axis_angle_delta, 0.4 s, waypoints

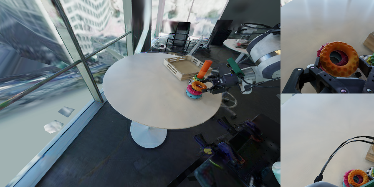R 488 -46 70, 59 56 -58, 69 -73 0, 88. Camera 279 510 466, 60 -34 -72, -47 -88 2

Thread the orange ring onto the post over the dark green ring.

position: 0.0 -0.2 0.2; rotation: 0.21 -0.66 -0.72 0.4; gripper: 5.2
